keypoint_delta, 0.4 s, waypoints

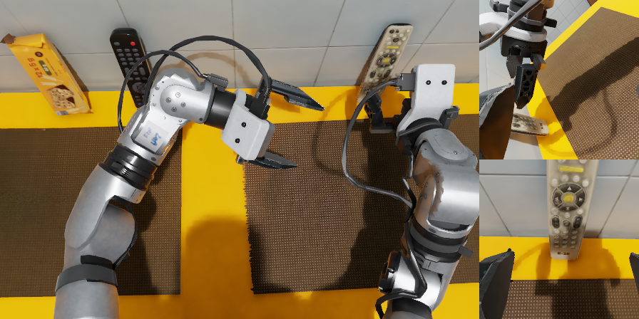R 242 559 250, -1 59 80, 100 0 1, 79. L 83 494 162, 93 29 -21, -34 56 -76, 79. Camera 701, 0 97 25, 100 0 0

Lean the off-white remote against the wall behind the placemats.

R501504498497505498506505497 L500500500498502497501497504
